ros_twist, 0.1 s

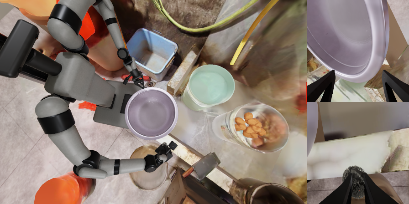R 483 -287 255, 9 39 -92, 83 -53 -15, 15. L 252 115 361, 44 -49 -75, -33 70 -64, 61. Camera 465 -149 1063, -16 21 -97, 98 17 -12

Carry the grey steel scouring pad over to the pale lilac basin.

right_twist: {linear: {x: -0.010, y: 0.005, z: 0.063}, angular: {x: 0.00, y: 0.00, z: 0.00}}
right_gripper: {position: 0.000}
left_twist: {linear: {x: 0.000, y: 0.000, z: 0.000}, angular: {x: 0.00, y: 0.00, z: 0.00}}
left_gripper: {position: 0.063}
